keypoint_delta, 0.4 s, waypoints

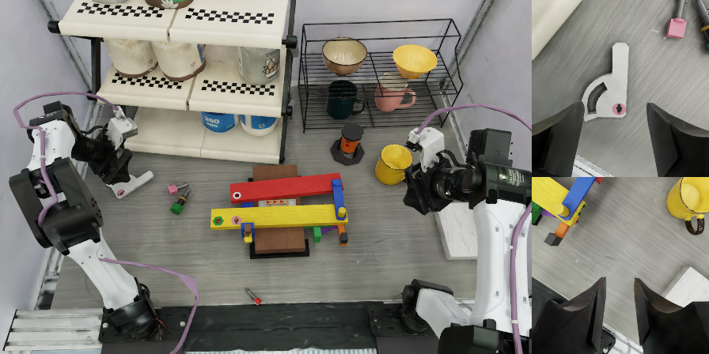R 304 728 408, -39 75 54, 81 0 59, 28. L -389 851 564, 47 81 37, 61 1 -79, 64. Camera 953, -1 85 53, 100 1 0

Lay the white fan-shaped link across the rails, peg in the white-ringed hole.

R501500501495500498502501503 L514537508506498501499496507
